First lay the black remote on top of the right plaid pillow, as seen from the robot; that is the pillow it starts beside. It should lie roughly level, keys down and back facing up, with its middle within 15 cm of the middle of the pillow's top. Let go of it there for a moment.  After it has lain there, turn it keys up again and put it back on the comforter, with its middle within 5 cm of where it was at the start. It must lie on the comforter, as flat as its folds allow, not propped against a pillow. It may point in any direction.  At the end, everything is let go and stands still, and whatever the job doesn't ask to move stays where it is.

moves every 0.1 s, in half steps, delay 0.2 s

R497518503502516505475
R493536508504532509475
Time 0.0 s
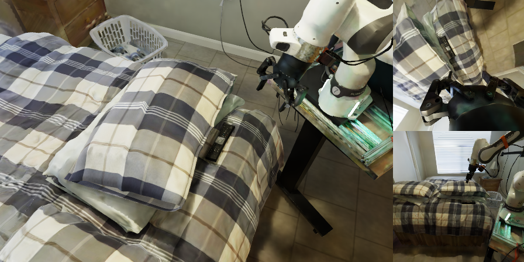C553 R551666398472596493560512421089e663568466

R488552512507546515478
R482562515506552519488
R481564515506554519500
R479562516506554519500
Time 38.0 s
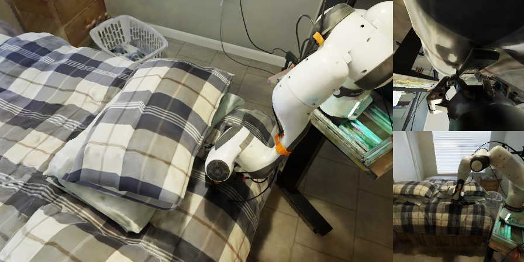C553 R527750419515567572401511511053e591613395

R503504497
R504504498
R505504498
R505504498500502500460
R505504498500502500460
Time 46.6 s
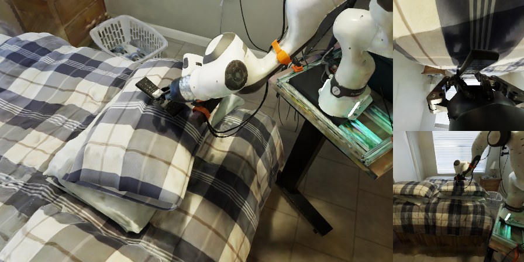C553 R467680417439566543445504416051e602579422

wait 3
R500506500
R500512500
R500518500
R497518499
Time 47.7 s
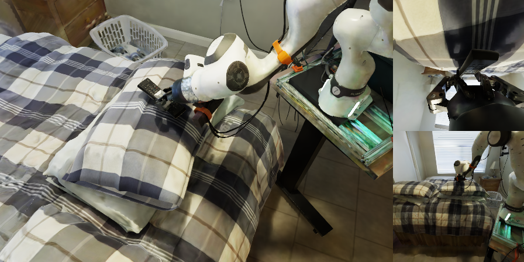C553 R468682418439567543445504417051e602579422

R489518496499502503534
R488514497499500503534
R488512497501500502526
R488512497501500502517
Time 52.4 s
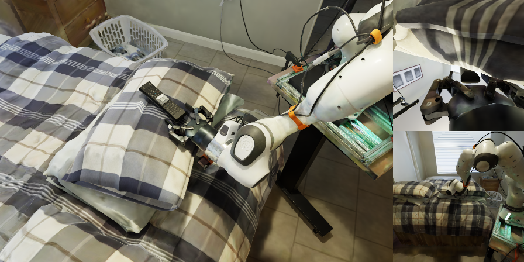C553 R479687408428497570430504429085e611607386

hold
hold
R501502502499500498460
R501502502499500498460
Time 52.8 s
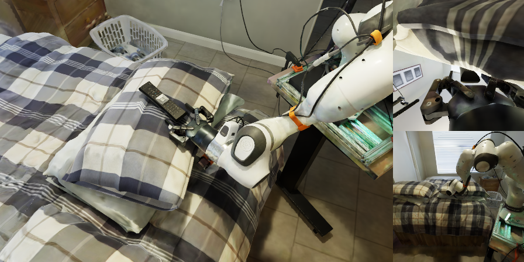C553 R480687408428497570430504429085e611607386

R502502504499500498460
R502502508499502498460
R502502508499502498460
R502502508499502498460
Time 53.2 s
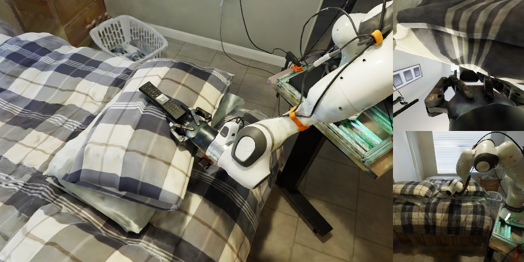C553 R480687407428497570430505428054e612607386

R502502508497500499460
R502502508497500499460
R502502508497500499460
R501502506
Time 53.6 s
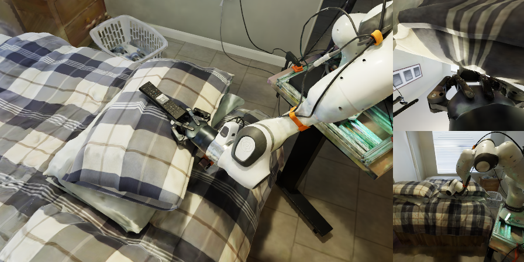C553 R480687408428498570430505429048e612607386

R501502506
R501502506
R500502504
R499488503
R498472501
R499448498505498496490
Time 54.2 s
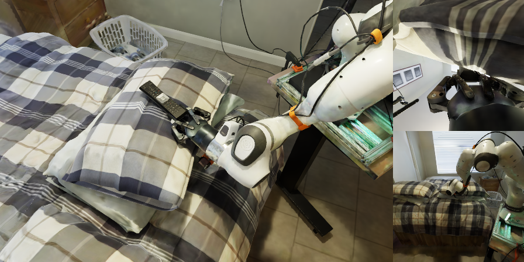C553 R480687409429498570430505429048e611606386

R497426493511498491490
R496418486522498481490
R495416480531496472490
R499432478559494447490
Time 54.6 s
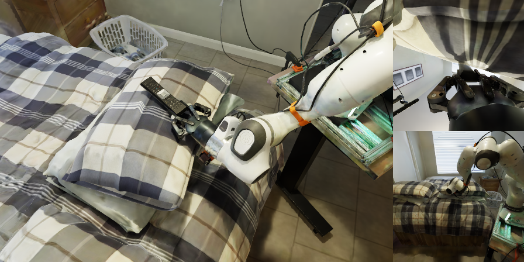C553 R480683411430500572429510431048e612602388

R499448478584494424490
R500460480602494410490
R499466478609494402490
R498468477613494400490
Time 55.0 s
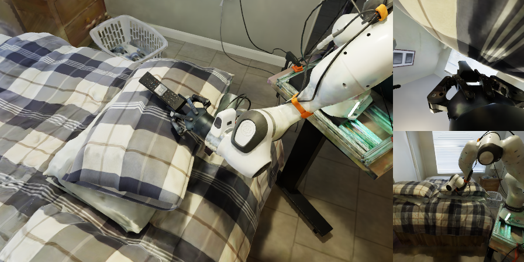C553 R480679411430502572441554440048e612598391

R496468477614496399490
R495466480616496398490
R494464481616496398490e484486518
R492464482617496396490e484486518
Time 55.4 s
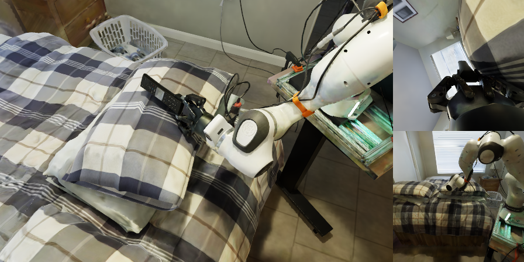C553 R481679411430502571485597482048e612597392

R492464482615498397490
R489462481617498396490
R488462479617496396490
R487462477619496395490
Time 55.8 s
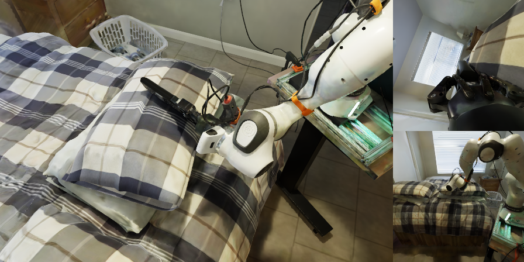C553 R481680411430503571538586535048e610596394

R488462479620496397490
R491472489599498428490
R491484500579498457490
R492500506559496484490
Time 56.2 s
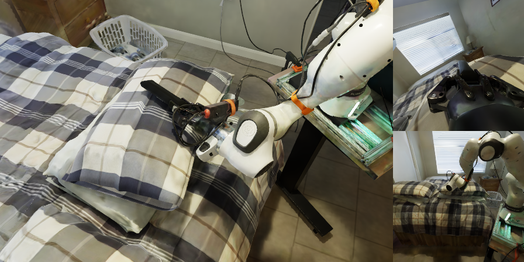C553 R482680412429502571569527568048e609596395

R490512507549496497490
R489516501541494503490
R486504489532494507490
R485498481522494510490
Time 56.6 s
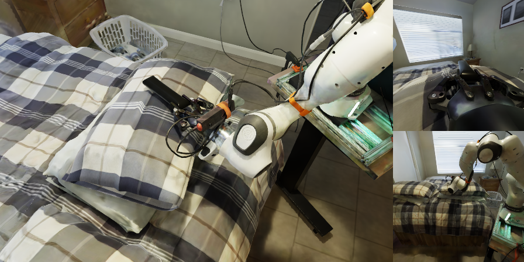C553 R483684416429495570570503571048e608599393

R484492474516496510490e489532485
R482492471509496511490
R480494470508496512490
R478498471507494510490
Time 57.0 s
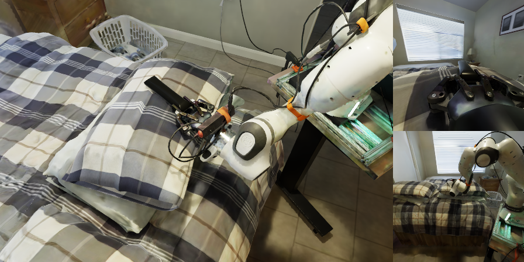C553 R483687417429491570570498571048e607603391

R479504472507494510490
R479508472507494510490
R479508472504494509540
R479506472504494509540
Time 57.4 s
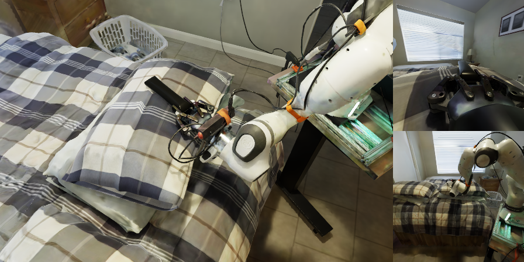C553 R483687417429490570570497571048e606603390

R479506472504494509540
R480504470502494510533
R479506468502494508524
R481506467502492508516
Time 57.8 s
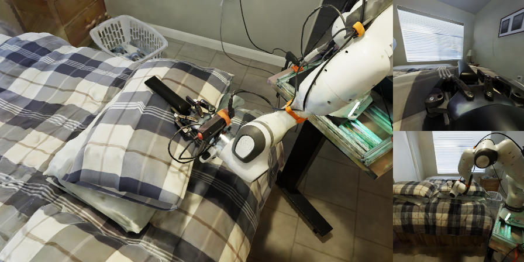C553 R483687418430489570571497571074e606604390

R480506465502492508507
R480508465502492508500
R481508467502492508500
R480506470503494507500
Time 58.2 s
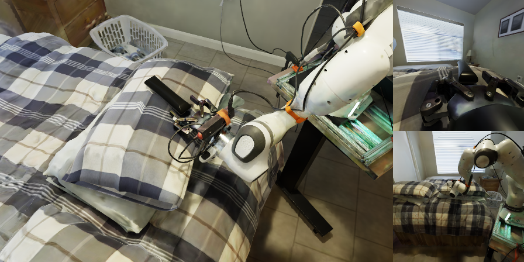C553 R483687418429489570571498571089e606604390

R483506473502494505500
R483506473502494505500
R484506474502494505500
R484506474502494505500
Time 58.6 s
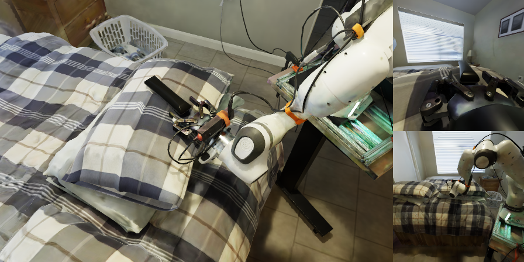C553 R483688417429488570570498571089e605605390

R485504476502494505500
R485504476502494505500
R485504476502494505500
R486504478502494505500
R486504480502494505500
R487504482502494504500
R487504482502496504500
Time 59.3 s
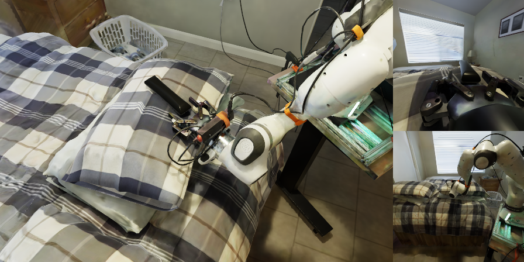C553 R482688416429487569570498571089e605606389

R488504483
R490504483
R490504483
R491504484
R491504484
R491504484
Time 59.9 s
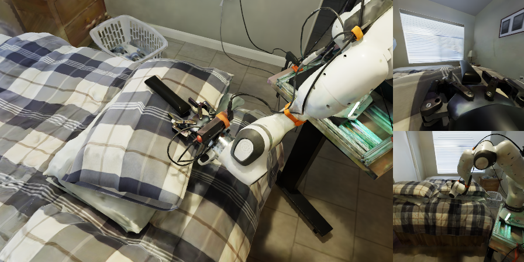C553 R482688416429487569570499572089e605606389

R492504486
R492504486
R492504486
R492504488
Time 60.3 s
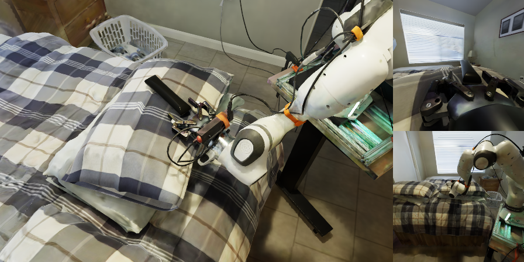C553 R482688415429487569570499572089e605606389

R492504488
R492504488
R492504488
R492504488
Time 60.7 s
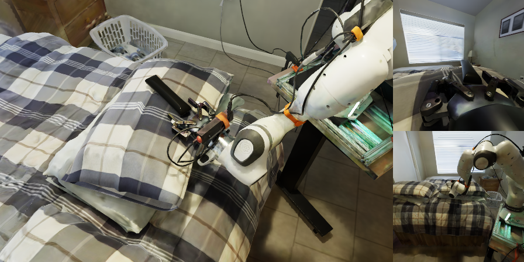C553 R482688415429487569570499572089e605606389

R493504490
R493504490
R493504490
R493504490
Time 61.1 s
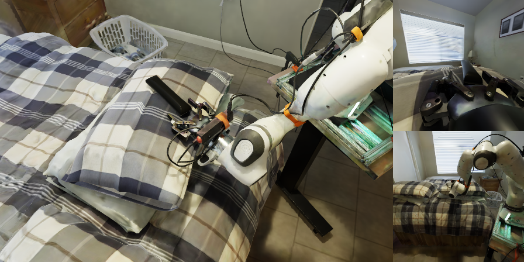C553 R481688415429487569570499572089e605606389

R494504492
R499502498497498503493
R504500505496498506493
R509500511494498507495
R514496520492500506500
R514496522494500505500
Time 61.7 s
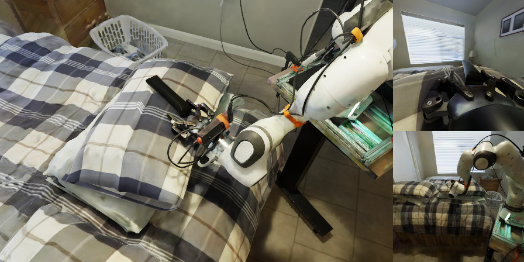C553 R481688414428487568569501572082e605606389

R515500524494500505490
R517502527494500505490
R517504527494500505492
R516502526495500504460
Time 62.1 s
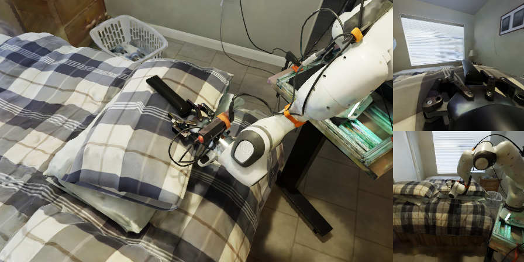C553 R482688415428487568568505573072e605607389

R514502522496502502460
R514500522498502501460
R514500520498502501460
R514500520498502501460
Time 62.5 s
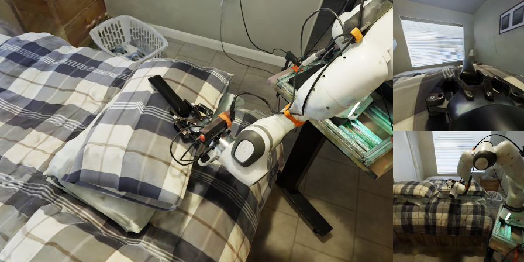C553 R482688415428486568568507573052e605607389

R513500518498502501460
R512498517497502499460
R511498515497502499460
R511498515
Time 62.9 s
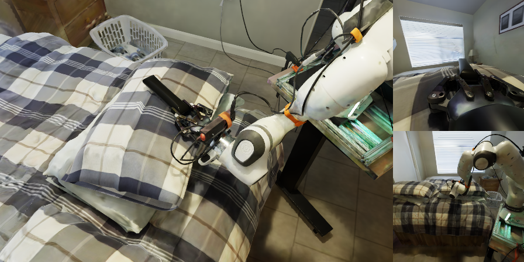C553 R482689416428486569568507573048e605606389

R511498515
R510498513
R508496514
R507496510
R506498508
R505498506
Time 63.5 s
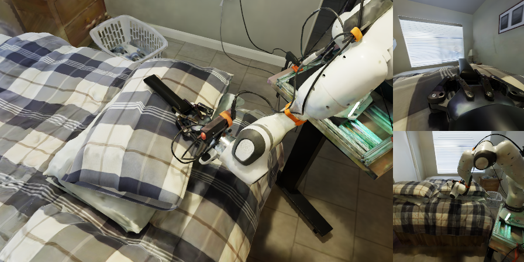C553 R483689417429487569569507572048e605606389

R504498505
R503496503
hold
hold
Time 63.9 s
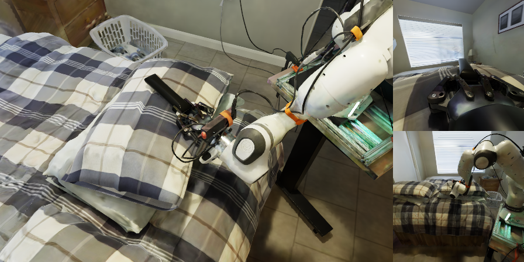C553 R484689418429487569569507572048e605605390

hold
R498498496
R498496496
R498496496
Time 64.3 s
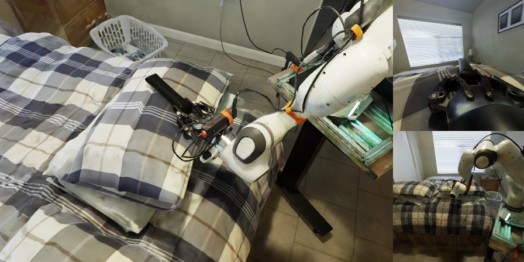C553 R484689418429488569569507572048e605605390

R498496496
R498482496
R498466496
R498442496496498506490
R500420496492498512490
R499418494481494522490
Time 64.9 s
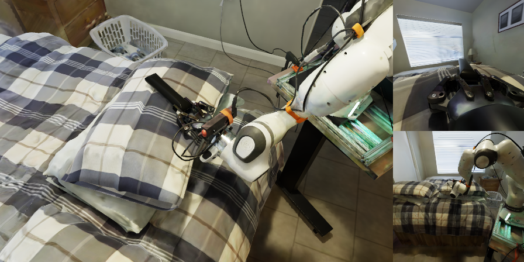C553 R484687419429488570569508572048e606603391

R499424494474492530490
R502446495448488555490
R500464496424484579490
R499476494410480596490
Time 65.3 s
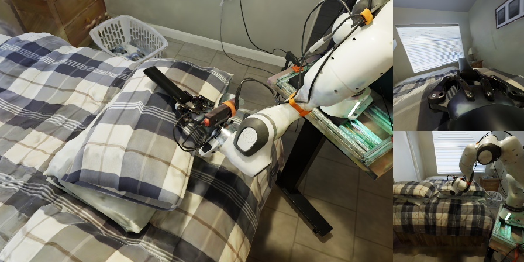C553 R484678419430489570566528570048e608598393

R497482493402480604490
R496482491398478608490
R494482492397478611490
R494480492397478611490
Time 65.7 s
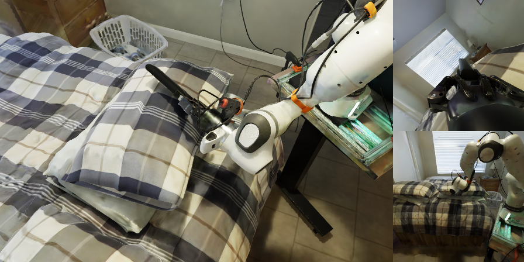C553 R484678419430490570533583545048e609596394

R493480490397478611490e500494504
R493482490397478611490e498496505
R491480491395478612490
R493480490395480612490
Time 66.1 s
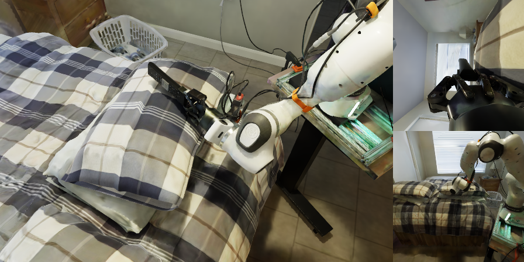C553 R484678419429489570479598494048e610596394

R493480490395480612490
R493480490395480612490
R494480492395480612490
R520478476421492582490
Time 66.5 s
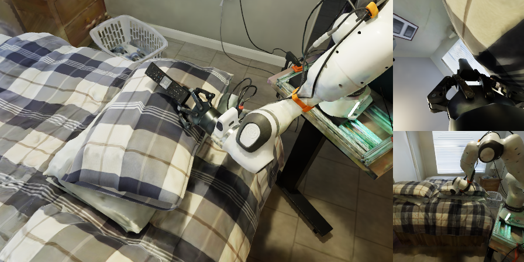C553 R484678418429490570437555445048e610596394

R545476460447504553490
R570474446467514528490
R563472449483516516490
R568470447488518512490
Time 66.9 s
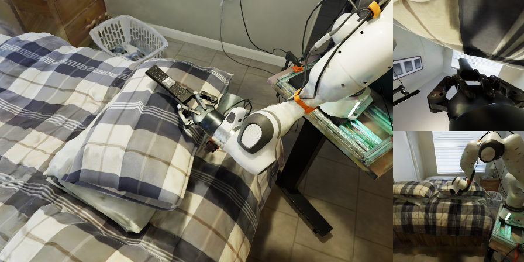C553 R488678416432493573427509432048e612595394

R570470451487522510490
R575470448487524510490
R557472456491520509490
R562474454490522507490
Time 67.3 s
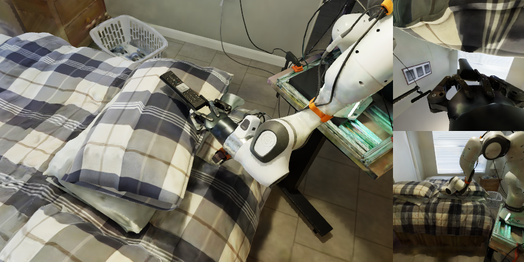C553 R499677409438498578421500438048e616593394

R567476454488524508490
R572478452485526507490
R581488452482530508490
R587498456476536509490
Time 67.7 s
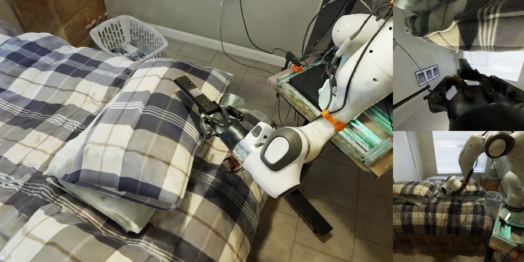C553 R508677403446504584416493446048e619592394

R584512468473540508490
R578522478471542509490
R573528486471544509490
R568534491471544509490
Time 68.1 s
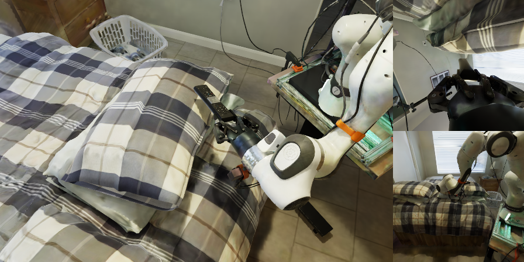C553 R521680398460517590409483462048e620592393

R567538493468546508490
R566542494468546508490e496506495
R563544498468544506490e500504496
R560544497469542505490
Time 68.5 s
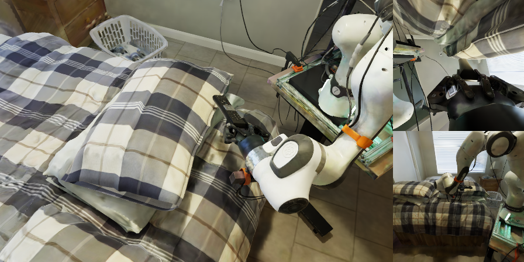C553 R531688398478532592404474486048e620592394

R543558502470536507490
R532572512473534508490
R518558516482524504490e510516482
R505564526486520502490e507528473
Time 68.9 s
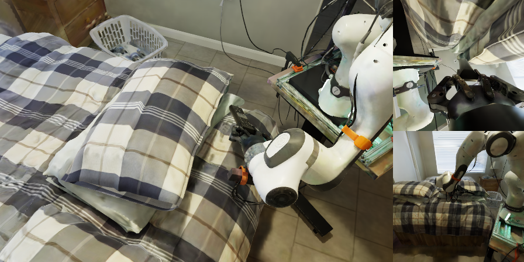C553 R538696398494547588405470510048e620592394

R493570532490516502490
R488578532492514502490
R483586534493512499490
R476590535493512499490e493570451
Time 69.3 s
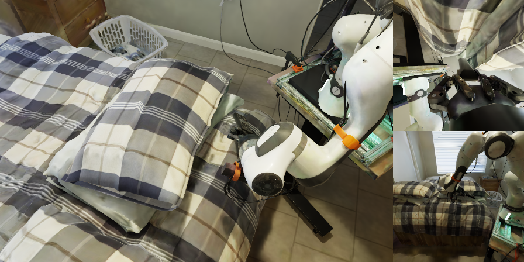C553 R539706403502555583408470523048e619594392

R474586534493512499490e496574449
R464586532497508497490
R460586527499502498490
R467564515e498584452
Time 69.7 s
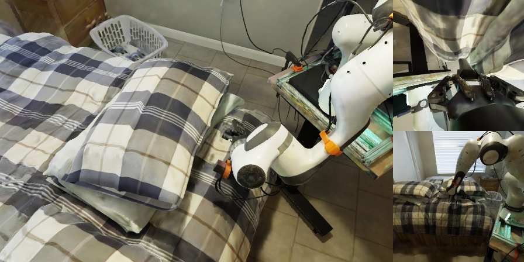C553 R536719408508561579411470533048e617600388

R466560507501496493490e497588455
R461558500503496492490
R457558489504494489490
R459564482503494488490
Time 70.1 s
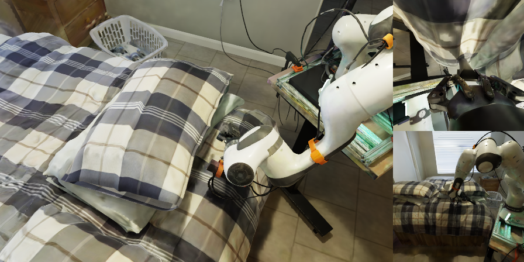C553 R533728412509562578411469535048e616609383

R461568478500494485490e470598472
R463572477498496481490e464598479
R467574476499498478490
R470574478500498476490
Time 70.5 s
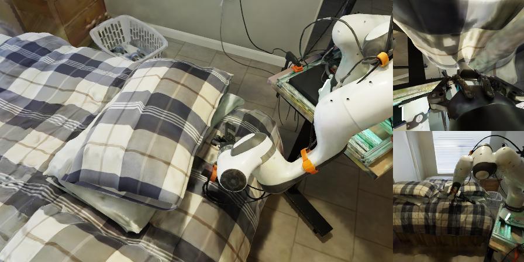C553 R528734410508562578410471533048e614617380

R476572482499498474490
R481568482497498475490
R488560483497500475490
R496548486499500478490
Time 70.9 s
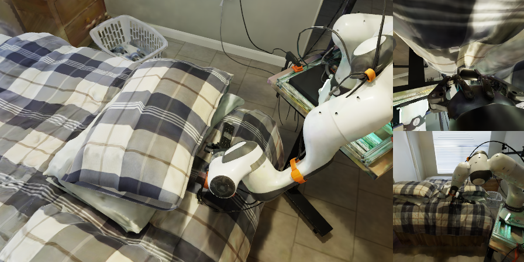C553 R523741408511563577409476532048e610625379

R500542487499500478490e470554503
R505540487497500479490e475550503
R505540487497500479490
R506540489497500479490
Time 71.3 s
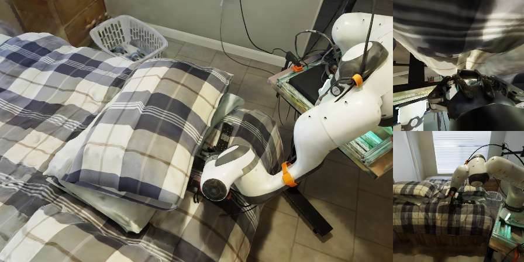C553 R521745407513563576408480533048e606630380

R506540489499500478490
R506540489498500481490
R507536490498500481490
R508532490499500483490
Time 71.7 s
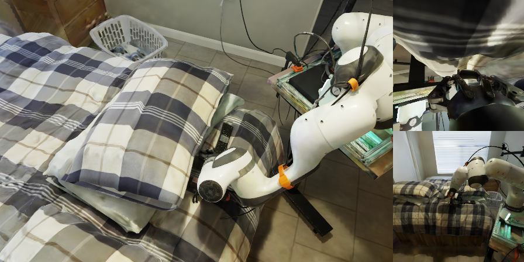C553 R520747407515563576407483533048e604633380

R511528491500500485490
R511526491500500485490
R511526491498500486490
R512524492498500486490
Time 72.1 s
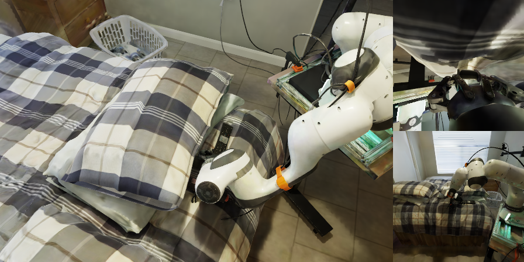C553 R520748407516563576407484533048e603634380

R512522492499502487490
R510518493498502492490
R507512492
R504504494
